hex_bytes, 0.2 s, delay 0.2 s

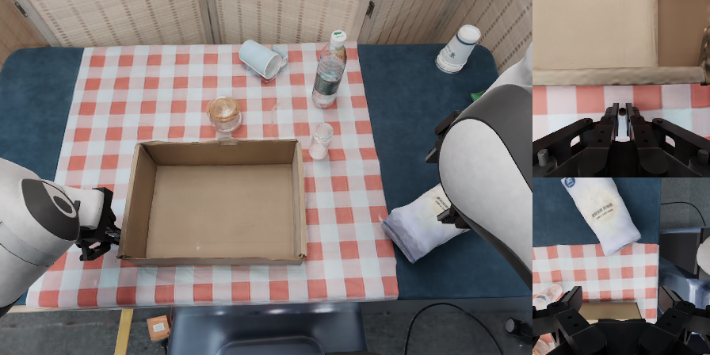R 255 460 187, 0 100 -1, -1 -1 -100, 85. L -317 719 177, 23 97 -1, 0 -1 -100, 8. Camera 765, 0 92 40, 100 -1 0

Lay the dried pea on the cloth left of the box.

8008008008008008000047F780682C800800800FF5
